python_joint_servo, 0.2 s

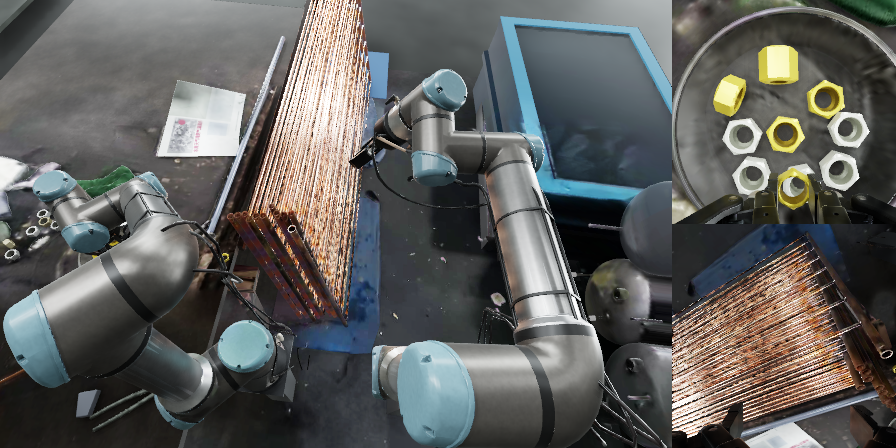R joints 95 -101 101 -108 -66 -51, 457 31 361, 26 43 -87, -86 50 -1, 87. L joints 136 -83 115 -122 -90 178, 239 693 91, 0 0 -100, 75 -66 0, 27. Camera -164 45 1037, 51 4 -86, 11 -99 2
right.servo_j([1.650, -1.770, 1.764, -1.885, -1.149, -0.892])
right.gripper.move(0.087)
left.servo_j([2.379, -1.448, 2.003, -2.125, -1.567, 3.102])
left.gripper.move(0.027)

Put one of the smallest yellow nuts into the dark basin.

left.servo_j([2.412, -1.239, 1.840, -2.173, -1.567, 3.340])
left.gripper.move(0.000)
